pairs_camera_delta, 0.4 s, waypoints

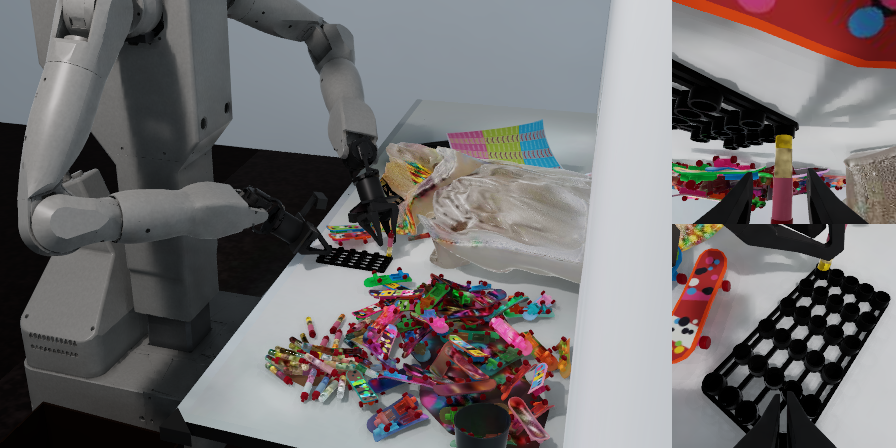R -22 60 1995, 76 46 46, 30 39 -87, 5. L 114 36 1999, 29 93 -21, 87 -17 47, 33. Camera 903, 0 -91 -41

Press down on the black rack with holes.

R: position x=-3 y=+3 z=+2 rotation rx=-0.4 ry=-0.7 rz=+1.0 grip=-1 | L: position x=+1 y=-12 z=-1 rotation rx=-0.7 ry=+0.0 rz=-0.8 grip=+1
